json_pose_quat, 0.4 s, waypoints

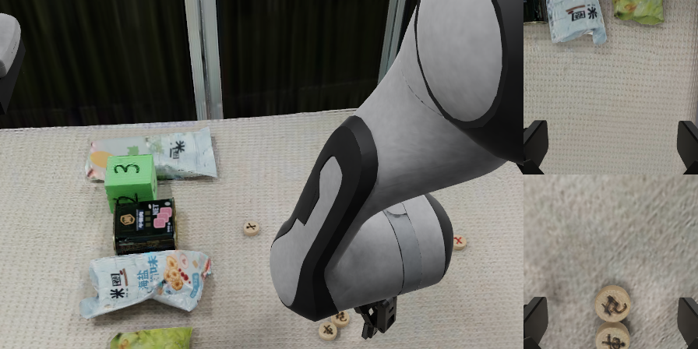R 357 -155 23, 0 0 -100, -71 -71 0, 85. L 340 250 312, 2 -1 -100, -100 -2 -2, 85. Camera -131 -27 800, 70 -3 -72, -4 -100 0
{"right": {"position": [0.357, -0.155, 0.023], "rotation": [0.002, 0.924, -0.383, 0.000], "gripper": 0.085}, "left": {"position": [0.340, 0.250, 0.312], "rotation": [0.001, -0.714, 0.700, -0.011], "gripper": 0.085}}

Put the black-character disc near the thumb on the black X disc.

{"right": {"position": [0.355, -0.153, 0.022], "gripper": 0.032}}
